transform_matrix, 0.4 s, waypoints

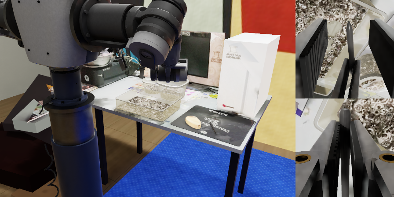R 494 7 152, 13 21 -97, -85 -49 -22, 7. L 447 89 197, 14 -28 -95, 90 44 0, 33. Camera -541 -698 539, 78 50 -39, 54 -84 0
right matrix: 0.518 -0.846 0.126 0.494 -0.847 -0.487 0.212 0.007 -0.118 -0.217 -0.969 0.152; gripper: 0.007
left matrix: -0.418 0.898 0.136 0.447 0.854 0.439 -0.277 0.089 -0.308 0.000 -0.951 0.197; gripper: 0.033

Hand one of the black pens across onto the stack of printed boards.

right matrix: 0.440 -0.893 0.091 0.482 -0.883 -0.412 0.225 0.018 -0.163 -0.179 -0.970 0.152; gripper: 0.002
left matrix: -0.420 0.897 0.135 0.447 0.857 0.441 -0.264 0.089 -0.297 0.005 -0.955 0.197; gripper: 0.032
